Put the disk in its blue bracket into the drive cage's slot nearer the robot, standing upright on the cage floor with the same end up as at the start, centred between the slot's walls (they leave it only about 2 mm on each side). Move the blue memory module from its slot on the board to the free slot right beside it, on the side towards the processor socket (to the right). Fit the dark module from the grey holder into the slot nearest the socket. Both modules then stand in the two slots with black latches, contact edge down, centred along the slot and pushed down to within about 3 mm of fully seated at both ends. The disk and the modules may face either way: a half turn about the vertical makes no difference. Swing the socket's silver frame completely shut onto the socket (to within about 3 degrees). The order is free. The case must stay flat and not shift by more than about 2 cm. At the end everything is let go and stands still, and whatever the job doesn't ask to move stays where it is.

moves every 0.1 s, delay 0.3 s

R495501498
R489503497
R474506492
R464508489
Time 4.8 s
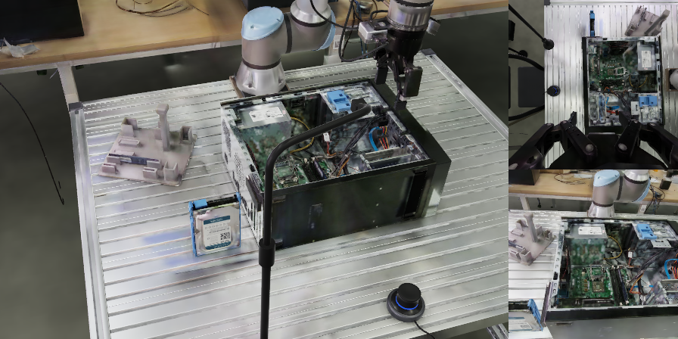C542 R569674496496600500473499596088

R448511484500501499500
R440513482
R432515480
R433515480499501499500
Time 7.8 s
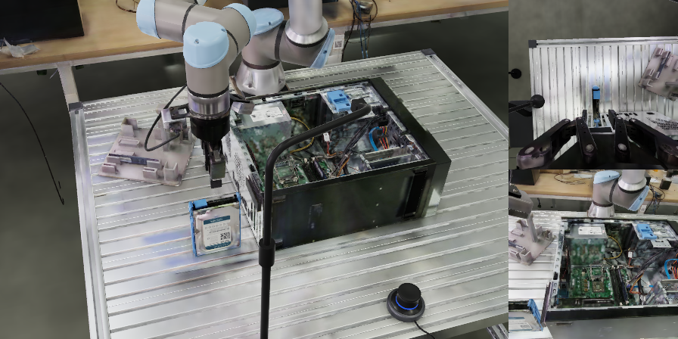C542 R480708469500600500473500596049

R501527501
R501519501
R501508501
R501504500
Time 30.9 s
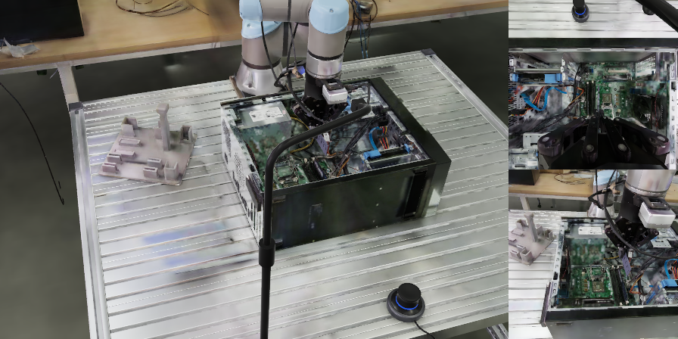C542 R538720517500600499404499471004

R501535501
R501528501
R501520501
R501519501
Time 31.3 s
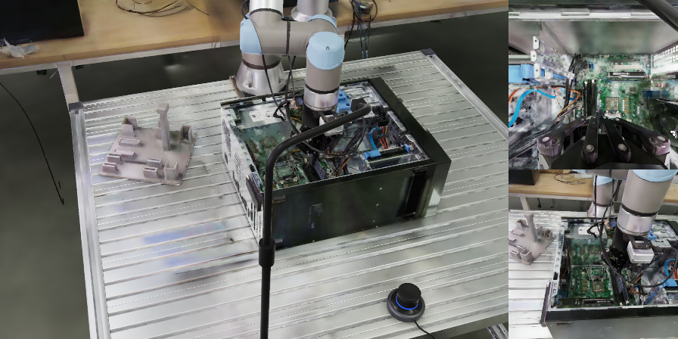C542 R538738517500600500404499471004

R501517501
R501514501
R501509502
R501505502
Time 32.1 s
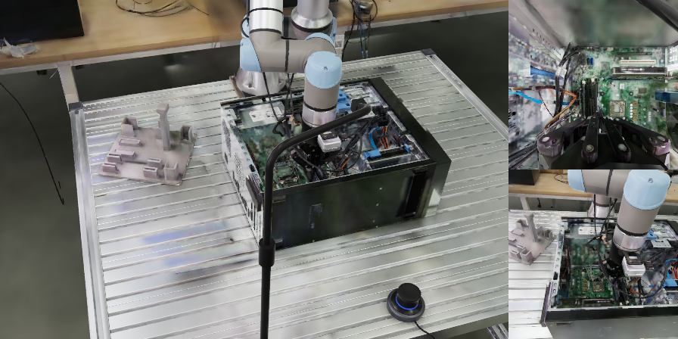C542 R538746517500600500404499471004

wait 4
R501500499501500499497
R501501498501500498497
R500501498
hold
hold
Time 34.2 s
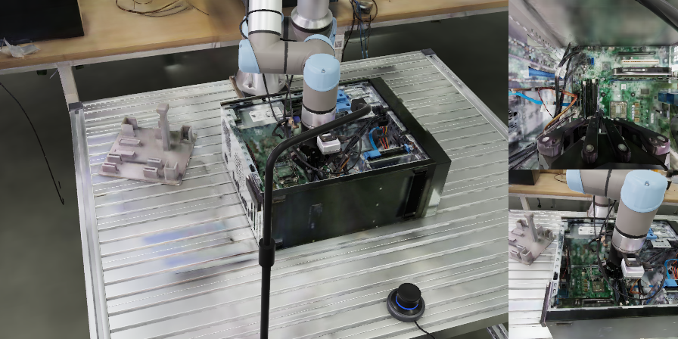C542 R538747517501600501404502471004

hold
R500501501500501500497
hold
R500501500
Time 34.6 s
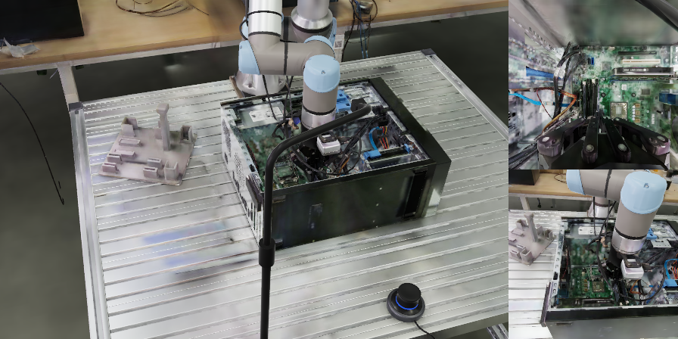C542 R538747516501600501404502471004

hold
hold
hold
R500500500500498500497
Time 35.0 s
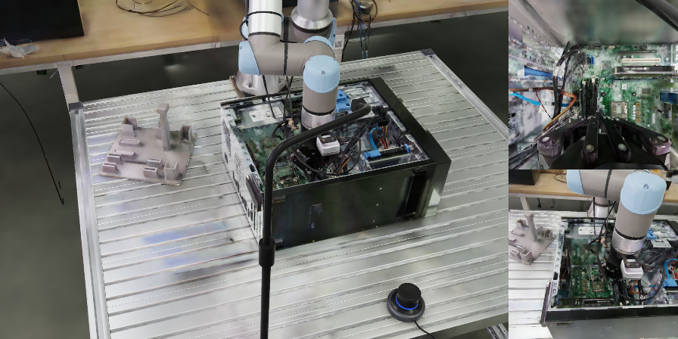C542 R538748517501600501404502471004

hold
R500501500
hold
hold
R500501500500501500497
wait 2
R500501501
hold
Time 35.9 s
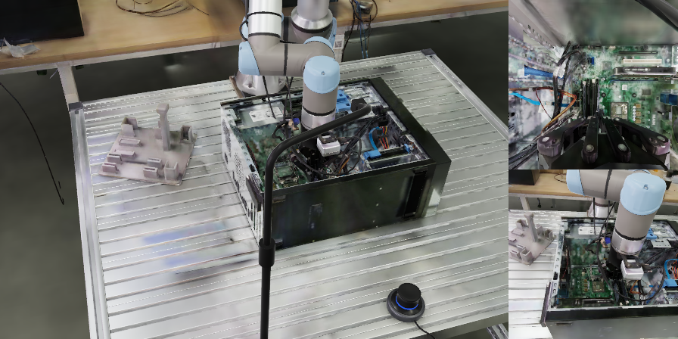C542 R538748516501600501404502471004

hold
hold
hold
R500501500
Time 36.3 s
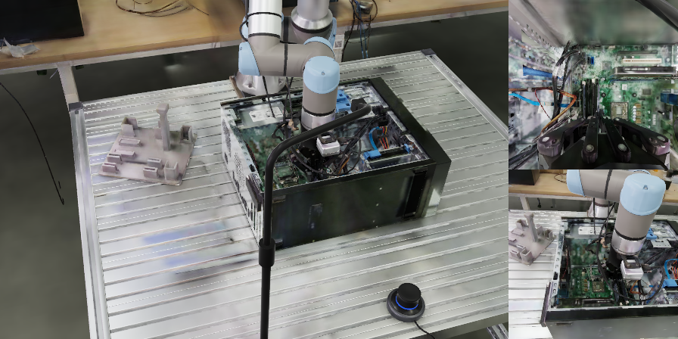C542 R538748517501600500404501471004

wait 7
R500501500
R500502500
R500503500
R500503500
R500503499
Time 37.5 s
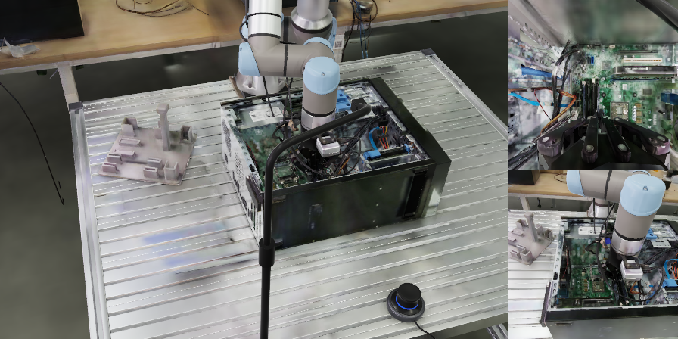C542 R538749517501600501404502471004

R500503499
R500504499
R500504499
R501504499
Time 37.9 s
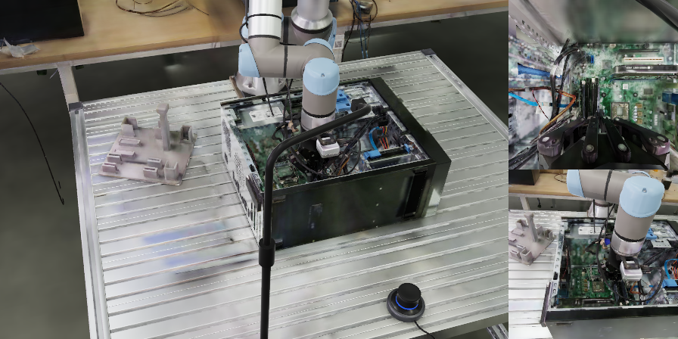C542 R538749517501600501404501471004

R501502500
R501502500
R500500500
R500500500
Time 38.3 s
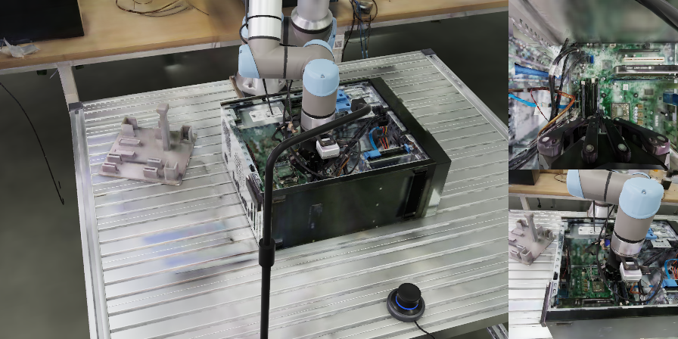C542 R538750516501600500404501471004

hold
R500497501
hold
hold
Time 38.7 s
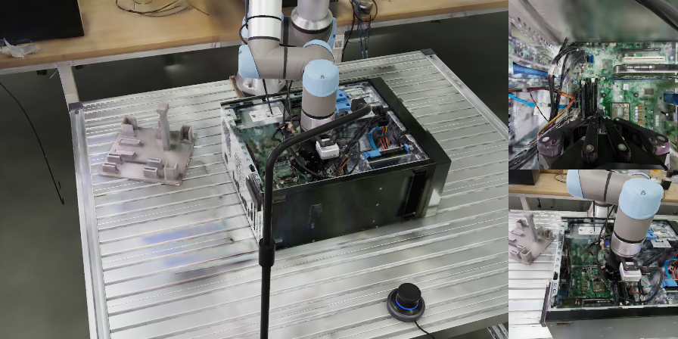C542 R538750517501600501404502471004

hold
hold
hold
hold
R501500500
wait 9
R500500500501499500497
R500500499
R500500499502499501497
hold
R500500500502500501497
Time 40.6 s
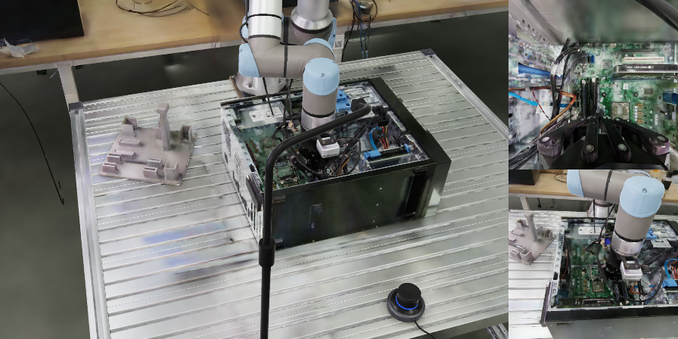C542 R538749517501600502405502470004

hold
R500501500503500501497
hold
hold
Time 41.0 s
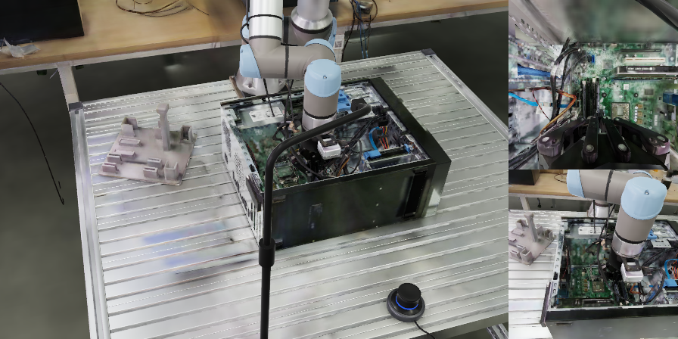C542 R538749517501600503405501470004

hold
hold
hold
hold
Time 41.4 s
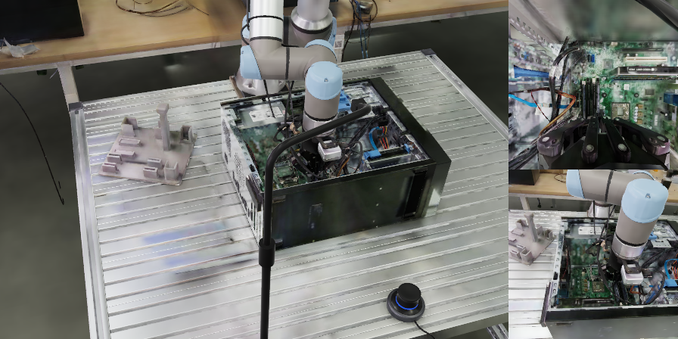C542 R538750517500600505405501470004

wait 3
R500500500502500500497
hold
R500500500503500501497
R500500500503500501497
R500501500504500501497
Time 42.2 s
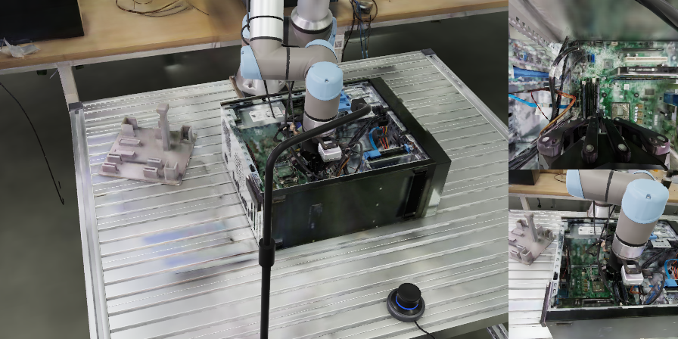C542 R538749517500600507405502470004

hold
R500501500
hold
hold
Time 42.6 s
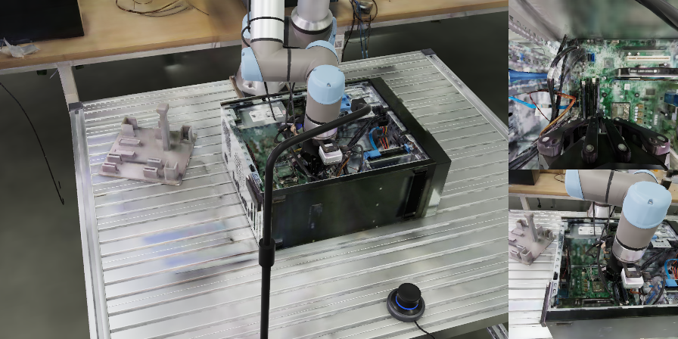C542 R538750517499599510404502470004

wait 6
R500500499500500500514
R500500499500500500505
R500500499500500500505
R500500501500500500493
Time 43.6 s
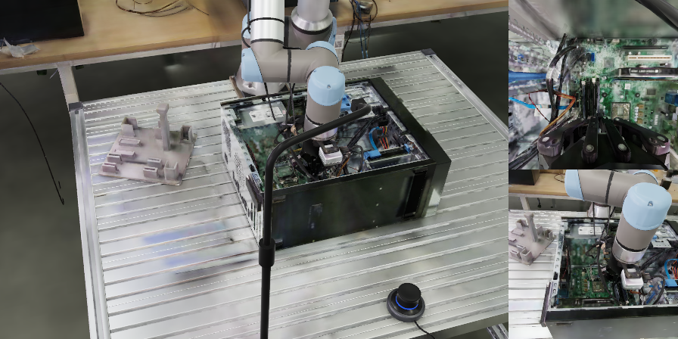C542 R538750517499599510404502470004

hold
hold
hold
hold
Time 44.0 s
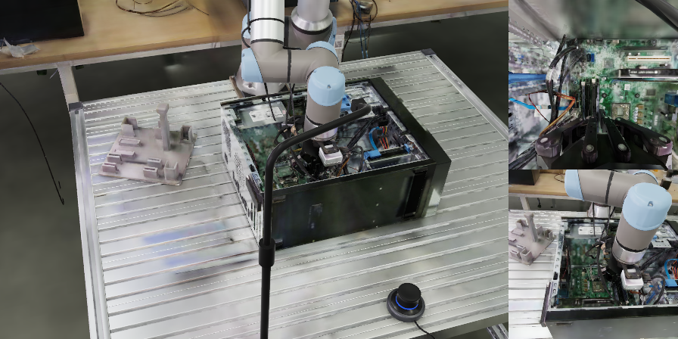C542 R538750517499599510404502470009

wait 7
R500496500
R500492500
R500484500
R501479499
R508480501496500500500
R515486503493500500500
R518496506492500499500
R517502506493500499500
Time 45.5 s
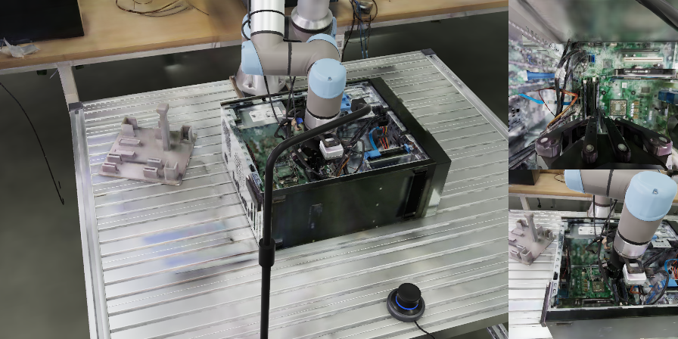C542 R539743517499600510404501470009

R511507504495500499500
R506507502
R501505500
R501503500
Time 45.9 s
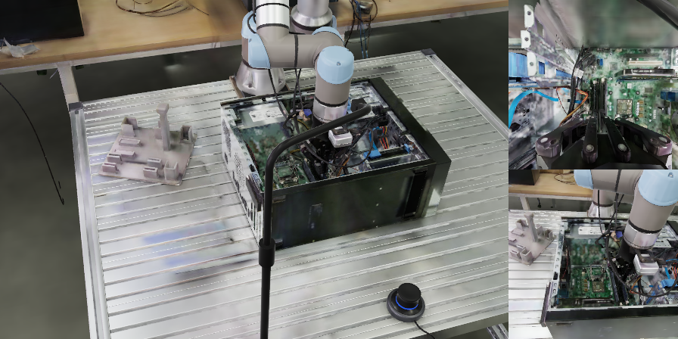C542 R545743519499600500405499470009

R501502500
hold
hold
hold
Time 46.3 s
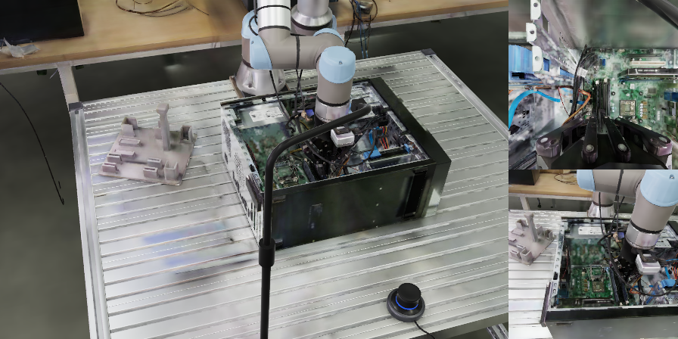C542 R545744519500600500405499470009

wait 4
R499502500500500499500
R499505499501500498500
R499508500
R499510500
R499510500
R499511501
R499509501
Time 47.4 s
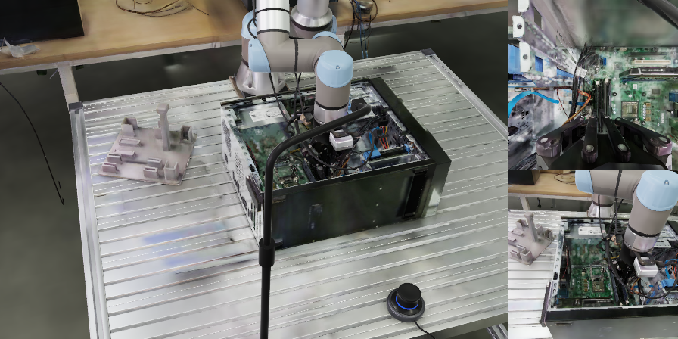C542 R545746519501600500405501470009

R499507501
R499503501
R499502501
hold
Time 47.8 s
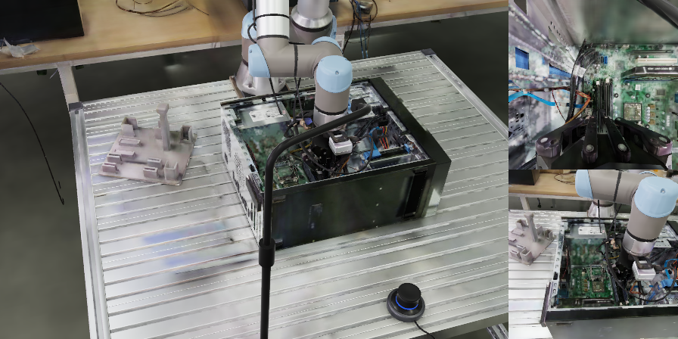C542 R545750519501600500405501470009

hold
R499500501500500500492
R499500501500500500492
R500500500500500500493
hold
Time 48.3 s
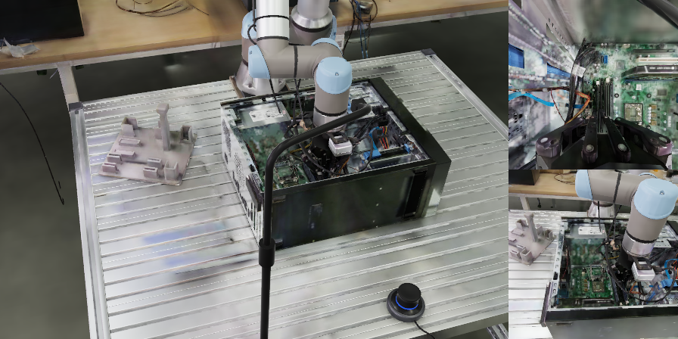C542 R545750519501600500405501470008

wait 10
R500499500
R500498499
R500497499
R500496499
R500495500
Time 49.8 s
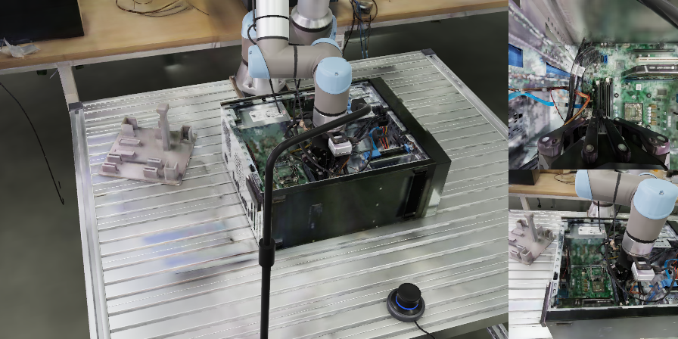C542 R545750519501600500405501470004

R500495500
R500494500
R500494500
R500494500
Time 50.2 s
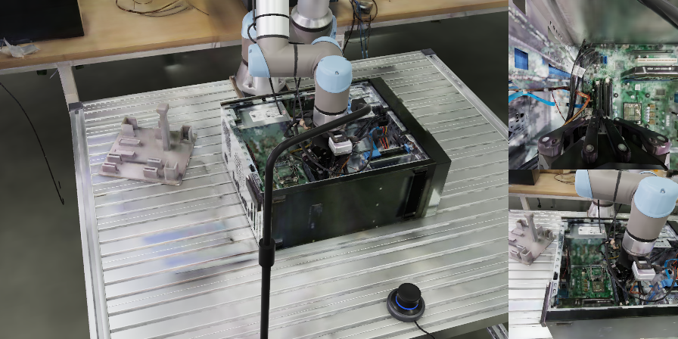C542 R545749519501600500405501470004

R500495500
R500494499
R500494500
R500494500
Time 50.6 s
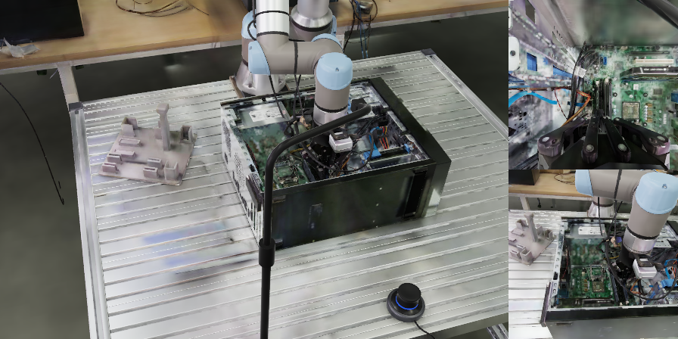C542 R545747519501600500405501470004

R500495500
R500496500
R500497499
R499498500
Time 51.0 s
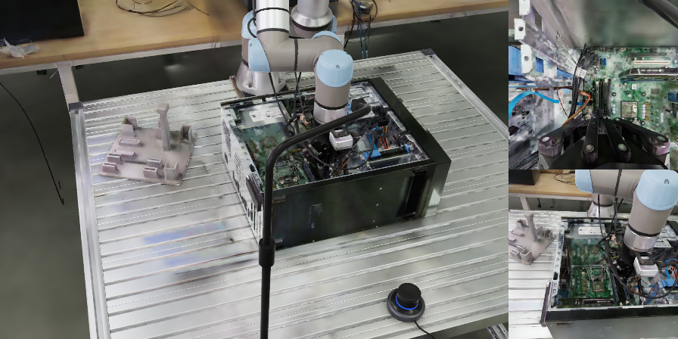C542 R545745519501600501405501470004

R498499499500500501497
R497500500
R496501499500500502497
R498501500
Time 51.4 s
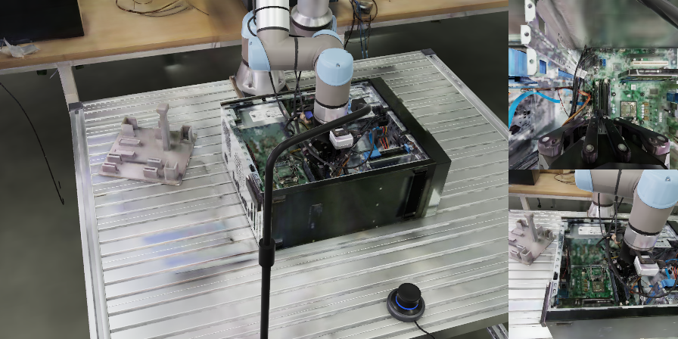C542 R545744519501600500405501470004

R498502500
R499502500
R498502499
R497503500
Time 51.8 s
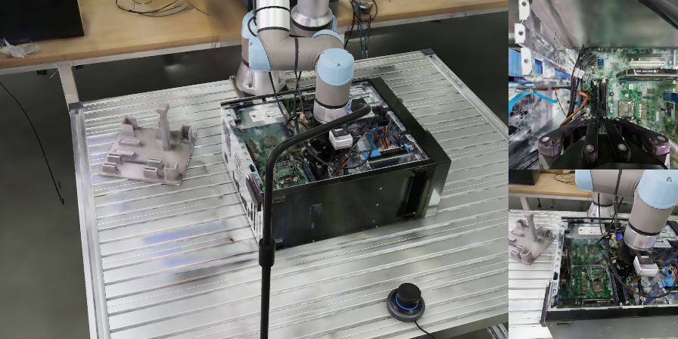C542 R544744518499600500405500470004

R497503500
R498503500
R499503500
R499503501
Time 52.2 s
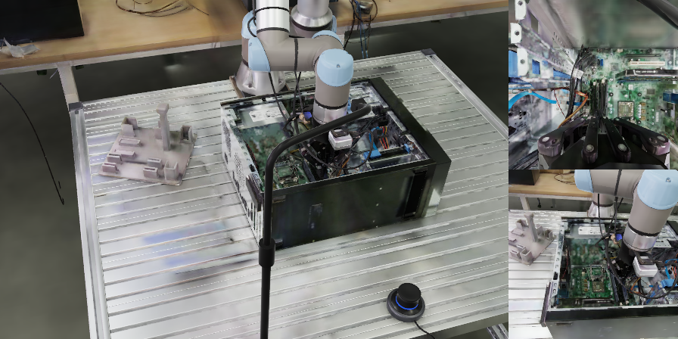C542 R544745518499600500405499470004

R499503501
R499502501
hold
hold
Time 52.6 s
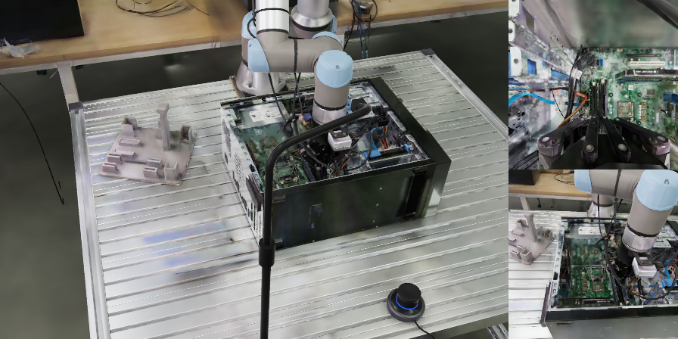C542 R544745518499600500405499470004

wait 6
R500500501500500501497
hold
hold
hold
hold
hold
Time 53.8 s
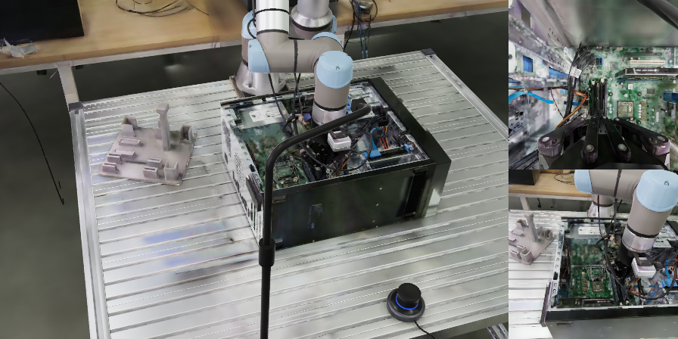C542 R543746518499600500405499470004

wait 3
R500501500
hold
R500502500
hold
R500502500
R500502500
R500502500
R500501500500501500497
R500501500
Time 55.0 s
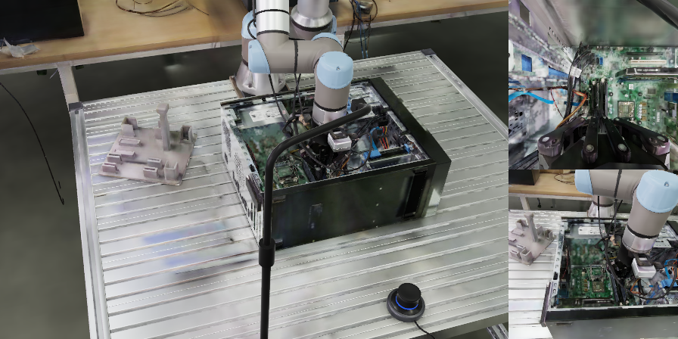C542 R543746518499600500405499470004

R500501500
hold
hold
hold
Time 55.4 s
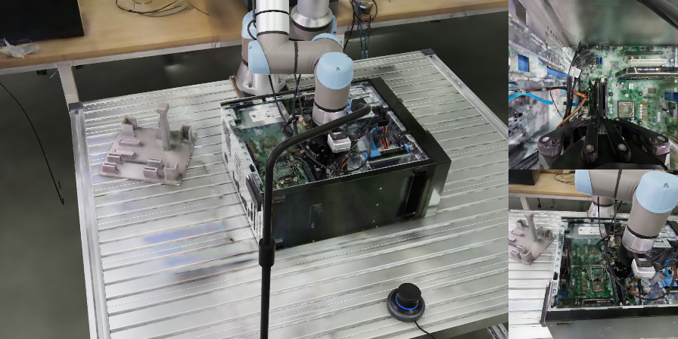C542 R543747518499600500404499471004

R500501500500498500497
hold
R500502500
hold
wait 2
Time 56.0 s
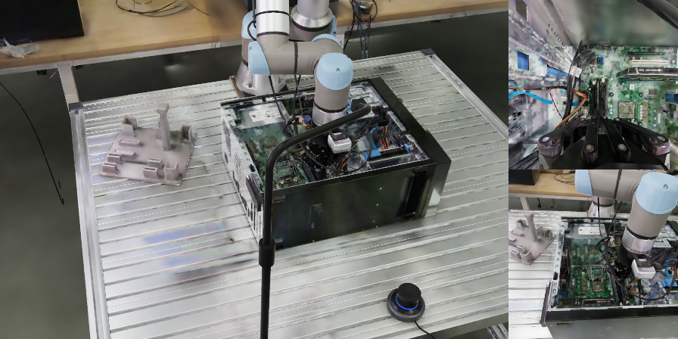C542 R543747518498600500405499469004

R500499499500501500497
R500500499
R500502499
hold
hold
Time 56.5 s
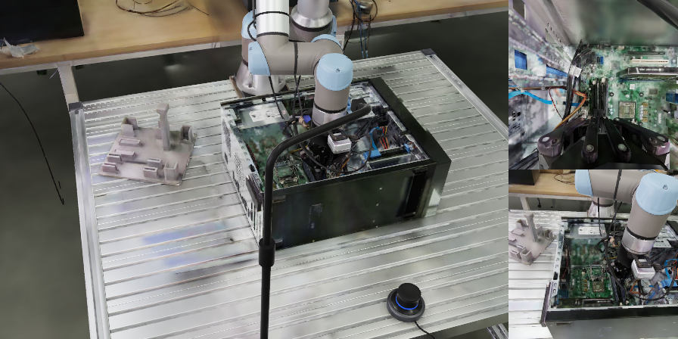C542 R543747518498600500404499470004

hold
hold
hold
hold
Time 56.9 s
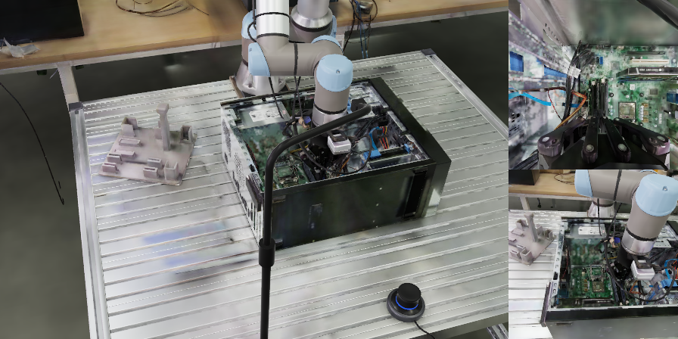C542 R543748518498600500404499470004

hold
R500501500
R500502500
R500502500
R500502500
R500502500
R500503500
R500503500
R500503500
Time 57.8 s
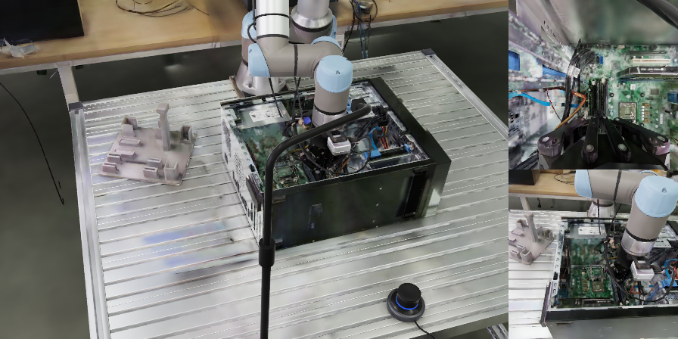C542 R543749518498600500404499470004

hold
hold
hold
hold
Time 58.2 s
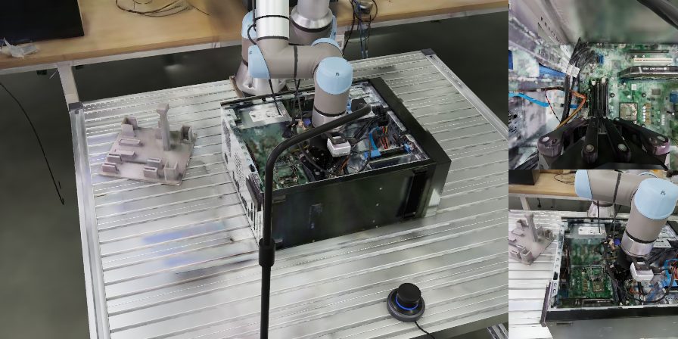C542 R543750518498600500404499470004

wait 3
R500500500500500500514
R500500500500500500505
hold
R500500500500500500493
hold
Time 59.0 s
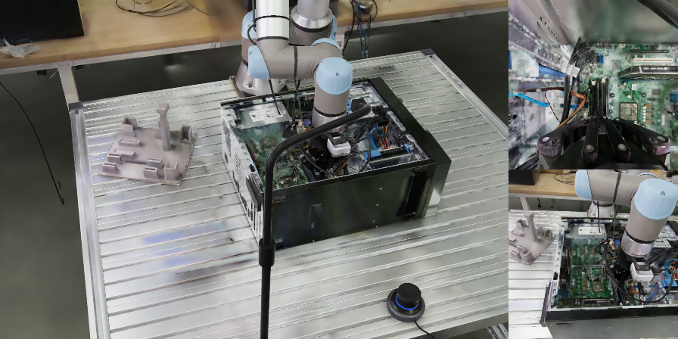C542 R543750518499600500404499470015

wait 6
R500495500
R500489500
R498480500500500500540
R496474500500500500540
R483480505502500501540
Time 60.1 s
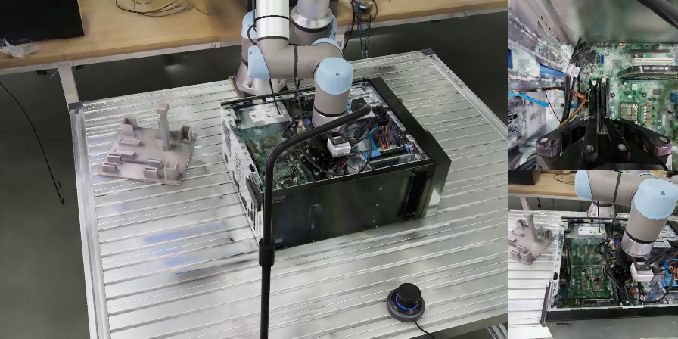C542 R543749519499600501405499470009

R473489509504500501535
R461498514506500502522
R459499516507500502509
R460500515507500502500
